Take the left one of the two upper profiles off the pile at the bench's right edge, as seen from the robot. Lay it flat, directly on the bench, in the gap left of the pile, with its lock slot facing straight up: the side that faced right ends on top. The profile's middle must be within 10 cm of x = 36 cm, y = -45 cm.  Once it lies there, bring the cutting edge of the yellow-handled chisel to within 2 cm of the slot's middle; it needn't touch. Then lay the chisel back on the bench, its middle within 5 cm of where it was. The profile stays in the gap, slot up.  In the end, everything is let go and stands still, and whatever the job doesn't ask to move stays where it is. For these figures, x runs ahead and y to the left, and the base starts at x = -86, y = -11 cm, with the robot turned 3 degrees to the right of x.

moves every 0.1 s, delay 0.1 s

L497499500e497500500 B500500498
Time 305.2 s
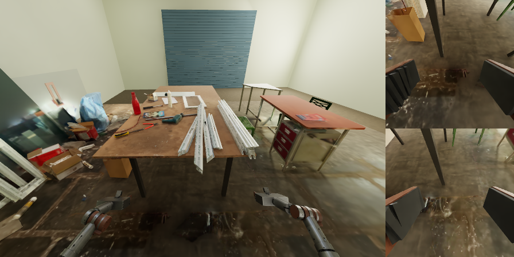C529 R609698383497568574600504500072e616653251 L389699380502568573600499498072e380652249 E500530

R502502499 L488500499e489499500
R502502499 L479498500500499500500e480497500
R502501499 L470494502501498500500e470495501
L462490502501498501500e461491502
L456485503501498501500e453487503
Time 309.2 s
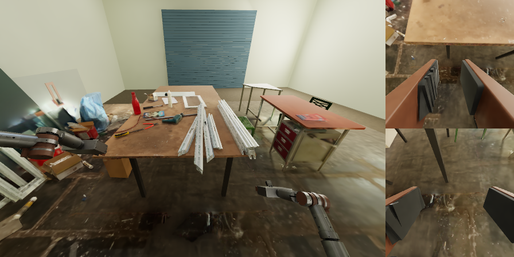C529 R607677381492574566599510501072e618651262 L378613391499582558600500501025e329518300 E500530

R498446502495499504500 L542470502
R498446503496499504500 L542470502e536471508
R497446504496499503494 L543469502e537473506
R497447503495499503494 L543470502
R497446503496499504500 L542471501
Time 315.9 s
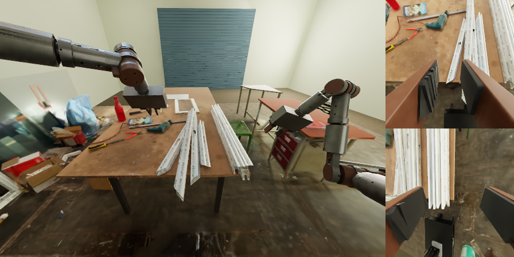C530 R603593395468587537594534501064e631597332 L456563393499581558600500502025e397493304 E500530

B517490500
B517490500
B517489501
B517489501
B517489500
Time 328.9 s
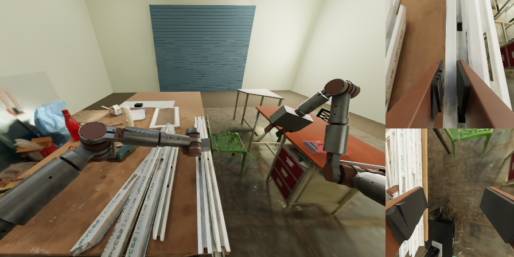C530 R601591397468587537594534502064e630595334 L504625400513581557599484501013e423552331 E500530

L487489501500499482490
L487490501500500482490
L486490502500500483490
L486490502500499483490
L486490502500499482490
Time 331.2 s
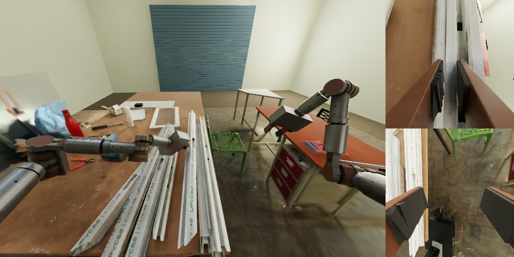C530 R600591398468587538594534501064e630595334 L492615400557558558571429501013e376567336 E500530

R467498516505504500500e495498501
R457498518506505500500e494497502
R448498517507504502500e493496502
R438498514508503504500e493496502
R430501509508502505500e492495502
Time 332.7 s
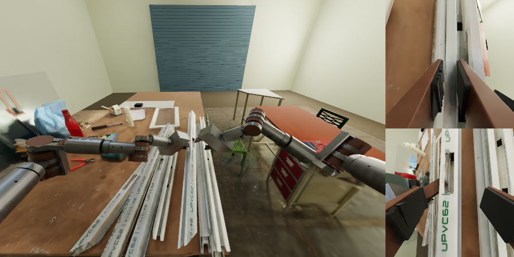C530 R506605386440561552572569502064e622587337 L492615400557558558571429501013e376567336 E500530

R489509488497499502500e499498501
R496503496e500499500
hold
hold
hold
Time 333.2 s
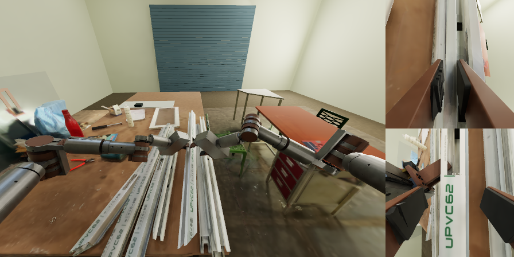C530 R503608383438562549571570500064e621586337 L492615400557558558571429501013e376567336 E500530

hold
R498502500
R496504500
R493507499500500500492
R491509499501500500492
R492508499
R492508499500499500494
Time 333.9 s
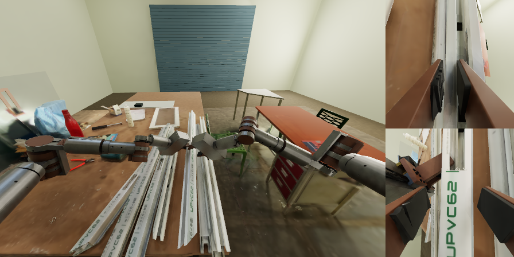C530 R499610382438561550571571502057e619588337 L492615400557558558571429501013e376567336 E500530

R491510500500499500494
R493509500
R494506499
R494505499
R497503500500500500460
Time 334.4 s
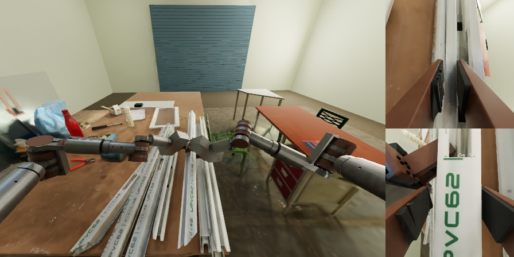C530 R496614382438561550571571502052e616590336 L492615400557558558571429501013e376567336 E500530

R500501500500500500460
R500500500500500500460
R500500500500500500460
R500500500500500500460
L500500500500500500514
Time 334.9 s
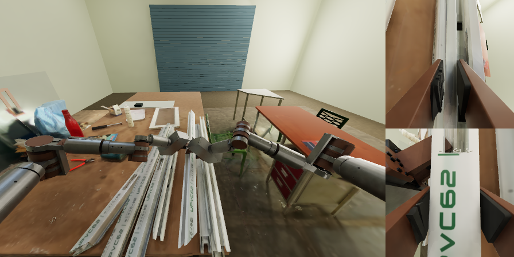C530 R496615383438561550571570501042e615590336 L492615401557558559571429501013e375566336 E500530

L500500500500500500507
L496497500
R500500500500500500461 L492494500
R500500500500500500461 L490492501
R500500500500500500461 L490491500
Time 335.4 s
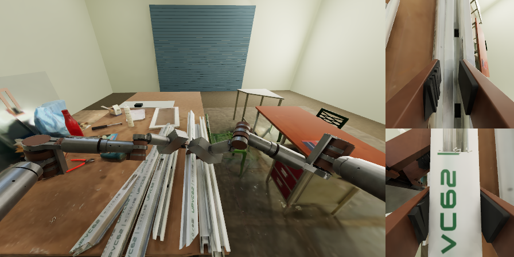C530 R496616382439562549571570501040e615590336 L489612401557557559570429501020e374565335 E500530

L494494500
R499502499500500497490 L495495502499499500500
R498505498500500494490 L493494503
R495508496500500491490 L490494503498497501500
R494510495500500489490 L487494503496495501500
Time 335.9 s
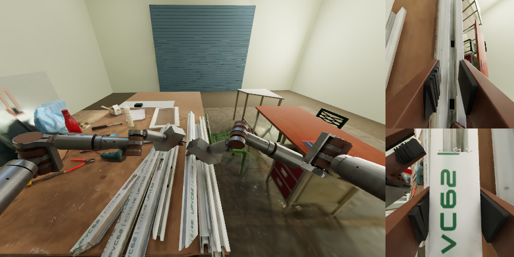C530 R496619382445567549577564500040e611588337 L485609402555558559570429504020e371561335 E500530

R494506496500500492490 L491495502498497500500
R495507497501500492490 L491497502496496501509
R495510496500500489490 L488498502493493502509
R495507496500500492490 L491497501496495502500
R494507496500500492490 L491498501494495502500
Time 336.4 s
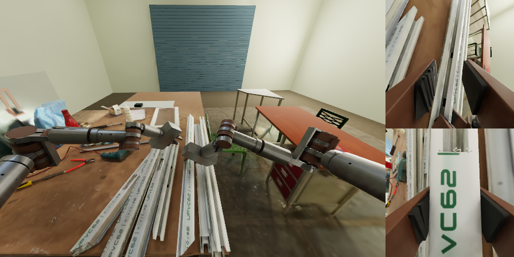C530 R493623379457575550587550500040e600584338 L479607403549564559571431517028e371556334 E500530

R494511495500500488490 L487500501491492503500
R494507496500500492490 L490499501494494503500
R494507496500500492490 L491499500493494503509
R495510496500500489490 L487500500490491504509
R495507496500500492490 L491498500493494503500
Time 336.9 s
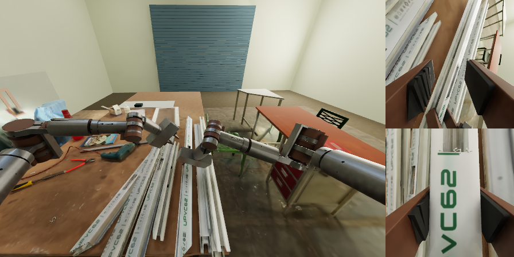C530 R491629378473582550595531499040e588580337 L472607403536576554570440539037e374550334 E500530

R495508496500500491490 L491499500493494502500
R495511495500501489490 L487501499490492503500
R495507496500500492490 L491500499493494503500
R495507496500500492490 L491499500493495503509
R495510496500501489490 L487500499490493503509
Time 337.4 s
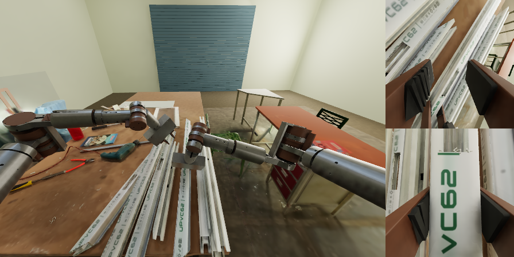C530 R489633376488586550599514500040e575577334 L466607402526585545567451555044e379545334 E500530

R495508496500501492490 L491500499493494502500
R496508496500500494490 L492500499493495502505
R496512496500500493490 L488500499491493503505
R497508498500501495490 L492500499494495502500
R498508498500500497490 L492500498494495502505
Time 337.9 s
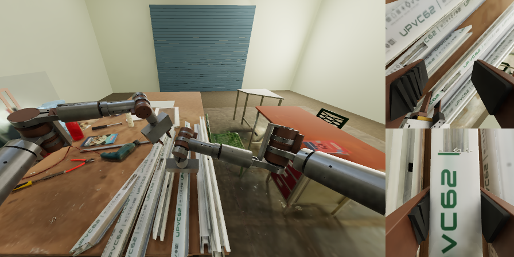C530 R487638374500586550600500500040e565577329 L461606402518592535561462570051e384542335 E500530

R499512498500500497490 L487501498491493502505
R500509499 L492500500494496501500
R500509500 L492500500494496501500
R500512500 L488501498492493502500
R500508500 L493501498495496501500
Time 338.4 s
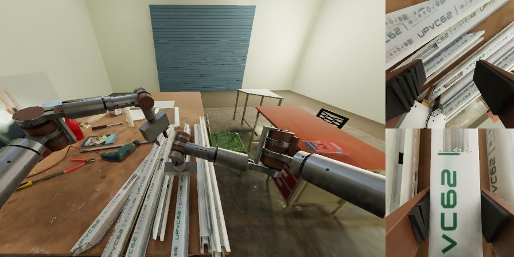C530 R487643374502586550600498500040e562578327 L455607401512597523553475581056e388541335 E500530

R500507500 L495500498495497501500
R501509500 L490500498492494501500
R501508499 L489501498492494501500
R500506500 L488501498493495501500
R500503500500501501518 L489501498493495501500
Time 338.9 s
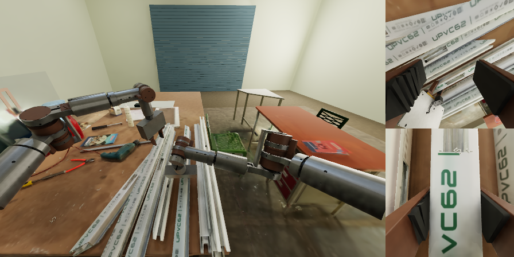C530 R487647374502586550600498500040e562580327 L450606400509599512545486588056e392541335 E500530

R500501500500501501518 L489501498494496501500
R501496500500501500512 L491498498495497500500
R501492500 L493496498495497500500
R500483501e501497501 L487491497497499500500
R500476500e501493502 L481487495
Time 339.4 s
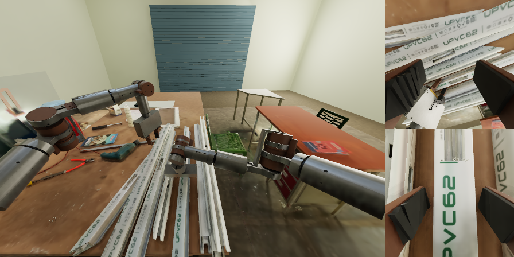C530 R486643373502586551600498500059e563578328 L445605398507600502540495591056e392541335 E500530

R507470498 L474482495500502500500
R515465498 L469478495500503501500
R525467498 L466475493501503500500
R533469496 L463474493502502499500
R536470497 L462473493504502499500
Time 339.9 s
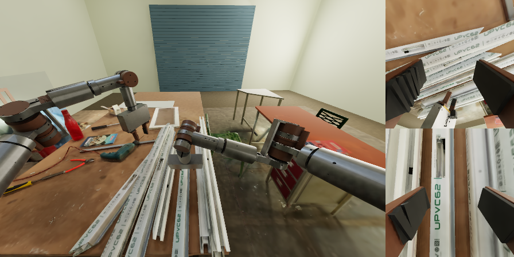C530 R496626371502586551600498500059e571572333 L428593394508600502544494590056e378536331 E500530

R536470497 L462473493504502499500
R535471497 L463474493504502499500
R533471496 L465475493505501499500
R529476497 L470479494504501498500
R523481498 L476483495503501498500
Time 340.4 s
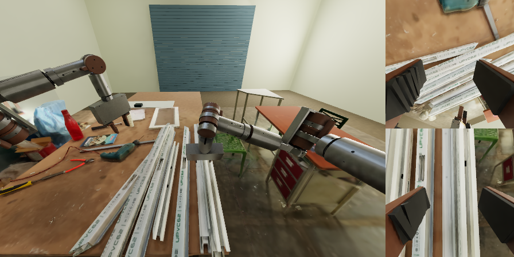C530 R514610369502586551600498500059e587566338 L409579390510599510546486588056e360531325 E500530

R515488499 L484489496503501499500
R509493500 L491493498
R504497499 L495497499
R501499500
hold
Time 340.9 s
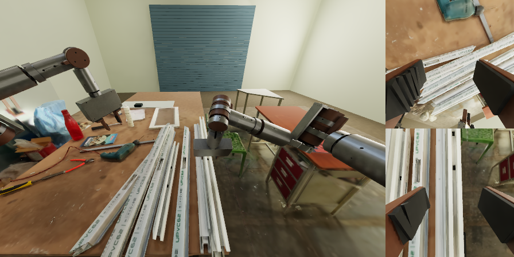C530 R519607369502586551600498500059e592563340 L405576388511599513547483587056e352532321 E500530

hold
L492505503499498499500e495504499
L468518509497492495500e481515496
L435535513495484492500e464528489
L403551512494477490500e451538480
L377566501492472490500e443545469
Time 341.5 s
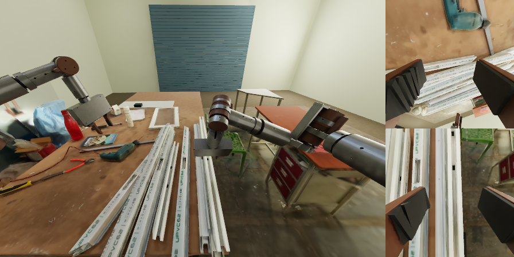C530 R519607369502586551600498500059e591563340 L372592393521597510520485597056e338543313 E500530

L358575483492468492500e443545458
L348578460492465494500e444541447
L410545469495479497500e469523466
L416539458496481499500e474518464
L381551431495473500500e466521446
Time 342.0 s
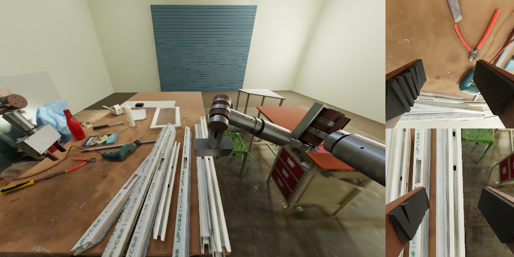C530 R520607369502586551600498499059e592563340 L310623374524596512470495595056e316559292 E500530

L378548414493472502500e469517442
L413531427495479503500e480509455
L449517453497487502500e489505472
L481506481499496501500e496502490
L497502496
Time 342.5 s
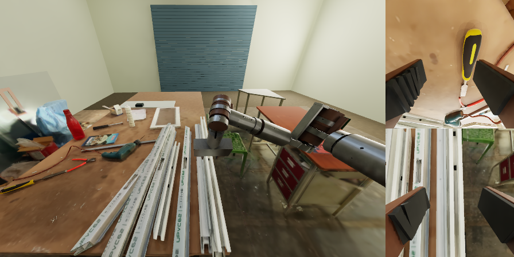C530 R519607369502586551600498500059e592563340 L275635346516598511445500583056e307564275 E500530

hold
hold
hold
hold
L501501504500499500500
L502502507
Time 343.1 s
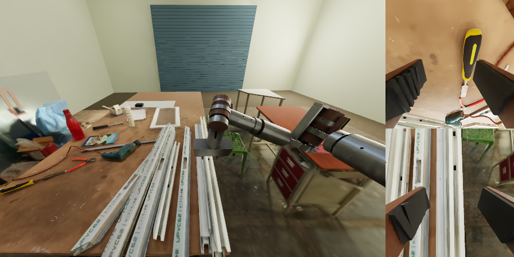C530 R519607369502586551600498500059e592563340 L276636347516598511445499583056e308564276 E500530

L503503510499499499500
L503504512499498499500
L503504513
L503503510500499500500
L503503511500498500493
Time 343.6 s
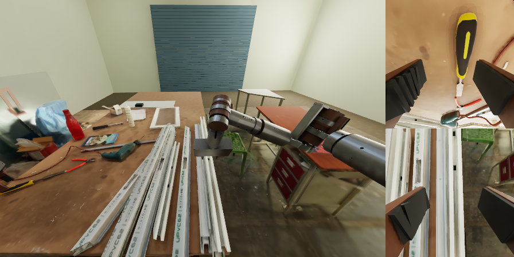C530 R519607369502586551600498500059e592563340 L277637353517598511442500582054e311564284 E500530

L503504512500498500493
L503504513
L503504512500498500500
L504507510
L503510508
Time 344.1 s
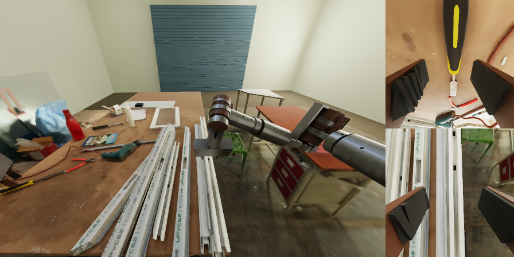C530 R519607369502586551600498500059e592563340 L279640360517598512440500580050e314565290 E500530

L501507505
L500508501499499500494
L500512500500499500494
L500514500500500500495
L500514499
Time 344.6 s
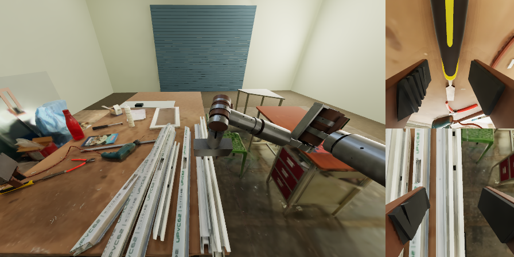C530 R519607369502586551600498500059e592563340 L279645361517598512439500579042e315567292 E500530

L500511499
L501508499
L500504500500500500460
L500501500500500500460
L500500500500500500474
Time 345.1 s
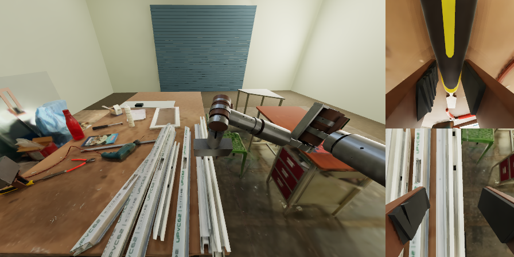C530 R519607369502586551600498500059e592563340 L279649361517598512439501579026e315568293 E500530

L500500500500500500474
L500500500500500500474
L500496500
L500491500
L500480500
L500472501
L502463502
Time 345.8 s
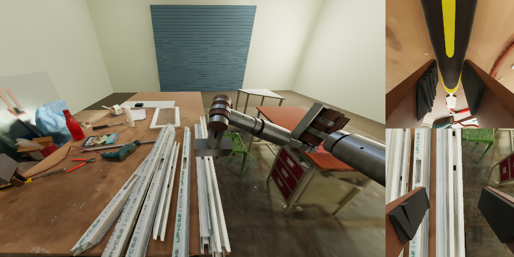C530 R519607369502586551600498500059e592563340 L280641361517598512439501580026e315565291 E500530

L504458502500501501490
L517460505500504502490
L530464508500506503490
L538468507499507504490
L543469508499508505490
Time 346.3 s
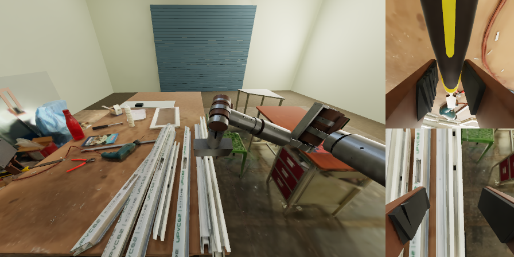C530 R519607369502586551600498500059e592563340 L291621363513599508445500584026e313559288 E500530

L543469509499509505490
L544470509499509505490
L543470508499508505490
L544469509499509505490
L544469510499509505490
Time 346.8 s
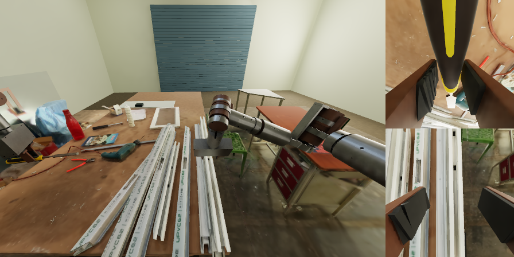C530 R519607369502586551600498500059e592563340 L317603368504600503461498592026e316554293 E500530

L545470509498509505490
L544470509498508505490
L544469509499508505490
L545469509499509505490
L545470509499509505490
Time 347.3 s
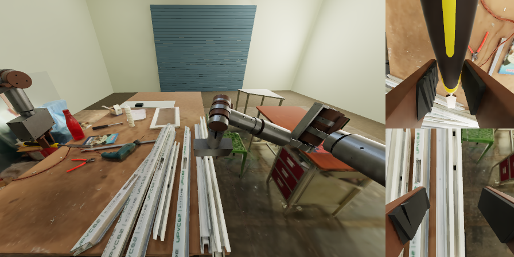C530 R519607369502586551600498500059e592563340 L338588372495600500474498597026e325546303 E500530

L544470509499508505490
L542471508498508504490
L535476507499507504490
L529480506499505503490
L519487504499504502490
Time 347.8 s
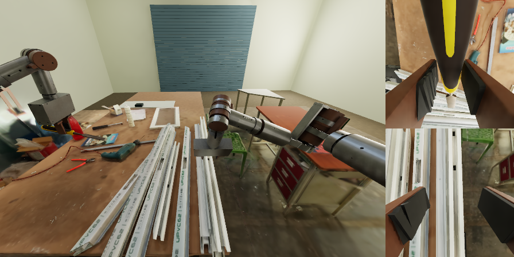C530 R519607369502586551600498500059e592563339 L359574376487599498487500599026e338536314 E500530

L511493503
L505497501
hold
hold
hold
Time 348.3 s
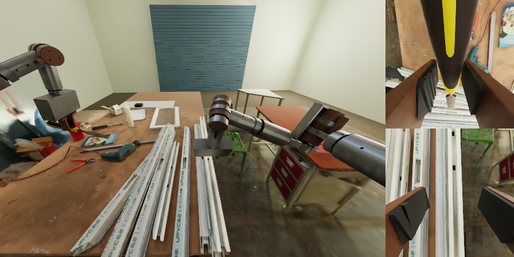C530 R519607369502586551600498500059e592563340 L362572377487599498489500599026e345534317 E500530

L506502503e505500503
L522508512500500501490e517500512
L544518523500500502490e534502521
L563528529500500502490e548506528
L580539529500500502490e560512531
L592549524e568518529
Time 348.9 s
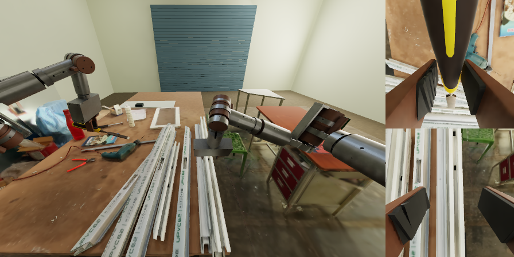C530 R519607369502586551600498500059e592563340 L388584389484599499488499599026e363537327 E500530

L598556517e573524524
L599560508e574528518
L593559498499502500490e568530510
L581551490499502499490e557527504
L562541488e542522500
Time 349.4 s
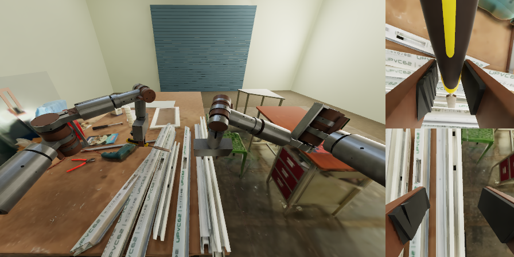C530 R519607369502586551600498499059e592563339 L438613394485599499489500599026e396548336 E500530

L536525491500501499490e524514499
L514509495e507505500
L501501499
hold
hold
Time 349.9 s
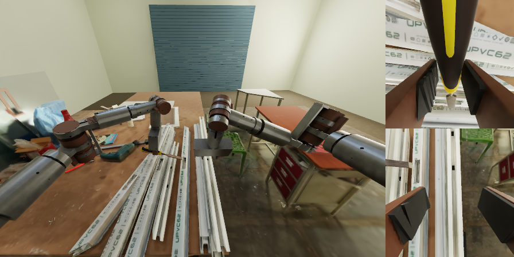C530 R519607369502586551600498500059e592563340 L447620392486599499490500600026e405553336 E500530

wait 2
L501502499
L501503498
L501506497
L501508496
L501509496
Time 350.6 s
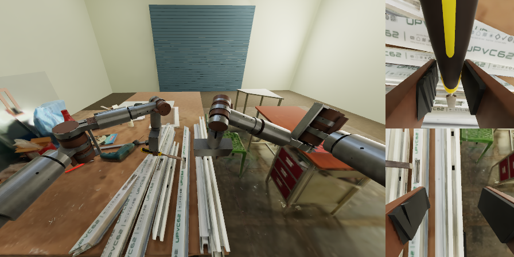C530 R519607369502586551600498499059e592563340 L448622390486599499490499599026e404554336 E500530

L501508496
L501506496499500501490
L501504498
L500503499
hold
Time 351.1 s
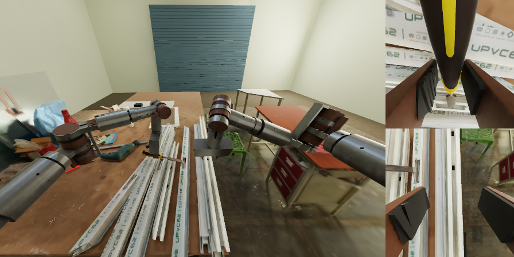C530 R519607369502586551600498499059e592563340 L448624389486599498489500599026e404555337 E500530

hold
hold
L500494500
L500488500
L492480499501498498490
L483473498502495496490
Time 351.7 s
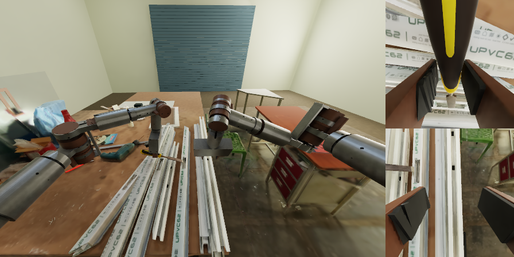C530 R519607369502586551600498499059e592563340 L447620389486599499489499599026e401554337 E500530

L482479498502494496490
L485488498501495497490
L491495500500498498490
hold
hold
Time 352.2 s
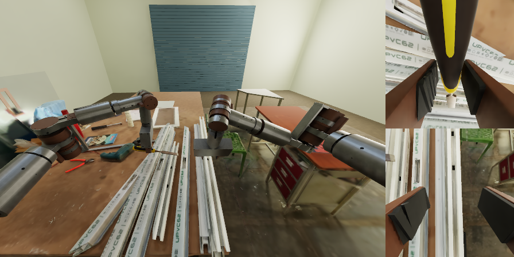C530 R519607369502586551600498500059e592563340 L440613388491600500481498598026e390550336 E500530

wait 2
L494500503500499500490e496499500
L476498510500498501490e487495499
L453495519500497501490e475490497
L429492526501494500490e463486494
L408490527501492499490e452484490
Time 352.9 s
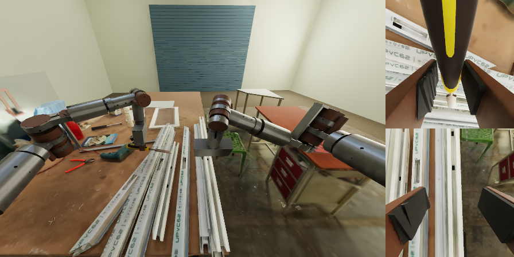C530 R519607369502586551600498499059e592563340 L422612395491600499478499597026e380546334 E500530

L391489523500491498490e447484486
L376490516501490497490e442485480
L367492506502489495490e438488474
L360498492502488493490e437493469
L361505478502488493490e439498465
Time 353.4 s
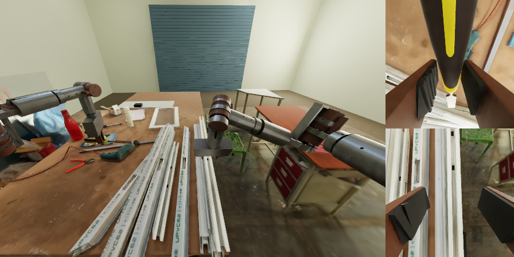C530 R519607369502586551600498500059e592563340 L355608400499600501461499592026e350541322 E500530

L369511465503488493490e443503462
L379520454504488492490e445509459
L394527448504490491490e452514459
L410532445504491493490e460517463
L428534447503492494490e467518465
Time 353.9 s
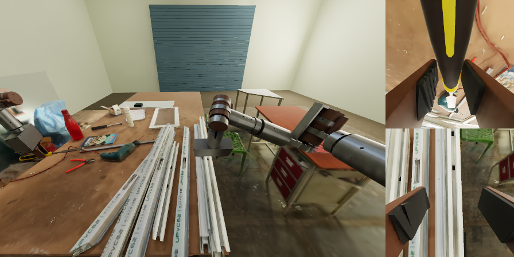C530 R519607369502586551600498500059e592563340 L294619375512599509445499583026e325544303 E500530

L447530454503494495490e476517473
L463525465502495496490e482513478
L481514479501498497490e491509489
L492505493e496502494
L499501499
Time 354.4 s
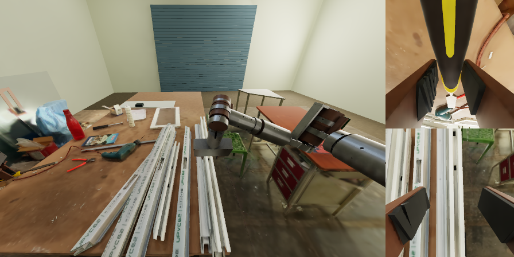C530 R519607369502586551600498500059e592563340 L277630359518598513440500580026e315551293 E500530

hold
hold
hold
L500503500
L500506500
L501510500
